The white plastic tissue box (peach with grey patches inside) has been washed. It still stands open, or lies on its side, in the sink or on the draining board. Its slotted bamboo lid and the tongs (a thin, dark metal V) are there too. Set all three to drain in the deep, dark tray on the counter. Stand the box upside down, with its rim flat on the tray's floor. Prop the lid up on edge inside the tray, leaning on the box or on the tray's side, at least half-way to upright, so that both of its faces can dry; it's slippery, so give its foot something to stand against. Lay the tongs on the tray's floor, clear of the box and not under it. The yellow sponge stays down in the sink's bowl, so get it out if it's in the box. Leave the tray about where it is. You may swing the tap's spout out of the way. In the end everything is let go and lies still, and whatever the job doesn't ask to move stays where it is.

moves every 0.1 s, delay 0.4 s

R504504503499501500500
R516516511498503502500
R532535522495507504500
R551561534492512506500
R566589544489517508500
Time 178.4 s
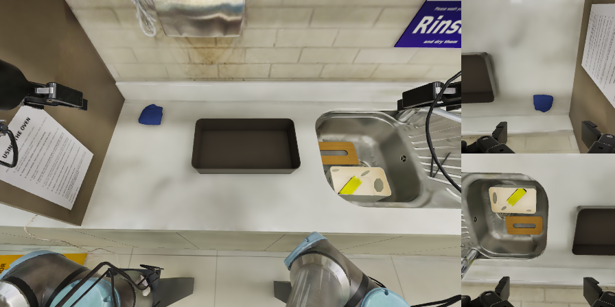C561 R592584323502588547400502501087 L411586329502588547400500505087

R555578536490514507500
R560600538488517508500
R562623537486520508500
R549603528489516507500
R549627525486520507500
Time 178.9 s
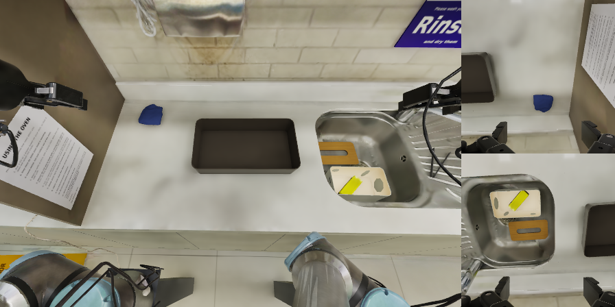C561 R605599332502591541401497512087 L411586329502588547400500505087

R534596516490515505500
R533620512487518506500
R529641505485521506500
R522617501488517504500
R516632493486519504500
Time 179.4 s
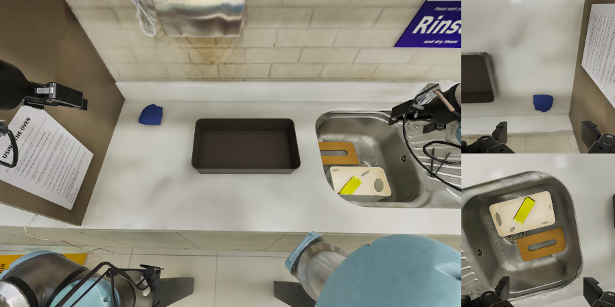C561 R621631341502596528405492531087 L411586329502588547400500505087

R508635484486519503500
R504607485489515503500
R498609478488516502500
R494601474489515502500
R491592473489514501500
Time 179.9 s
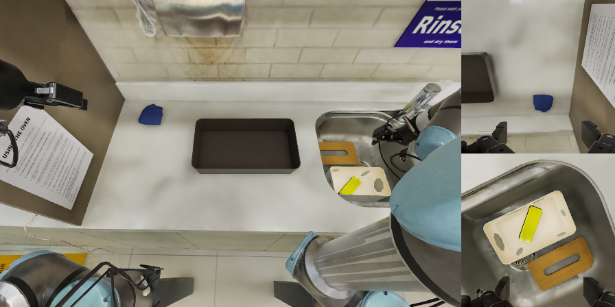C561 R629668342501599515413493549087 L411586329502588547400500505087

R491573476491511501500
R493549483494507500500
R495529489497504500500
R497515494
R498508497
